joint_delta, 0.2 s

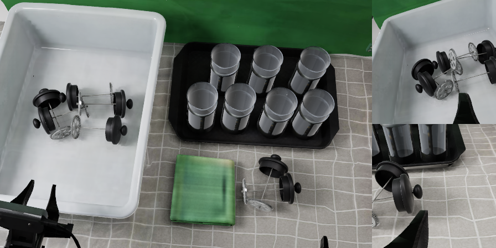R joints -1 0 1 0 22 3, 176 -296 134, 94 0 -33, -2 -100 -4, 100. L joints -3 22 -23 9 24 6, 213 305 239, 95 3 -32, -6 -96 -26, 33. Camera 14 21 1014, 42 3 -91, 8 -100 0

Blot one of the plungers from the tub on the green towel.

L508632390456554643499
